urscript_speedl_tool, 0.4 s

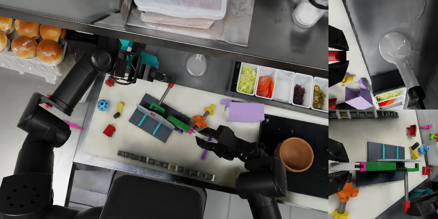R 133 1002 144, -58 74 35, 52 0 85, 15. L 32 1010 367, 74 67 2, 62 -68 -39, 20. Camera 1110, 0 97 24, 100 0 0

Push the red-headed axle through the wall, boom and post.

speedl(in_tool([0.000, 0.000, 0.000, 0.00, 0.00, 0.00]), a=5) # right
rq_move(255) # right
speedl(in_tool([0.002, 0.000, 0.002, 0.00, 0.00, 0.00]), a=5) # left
rq_move(240) # left
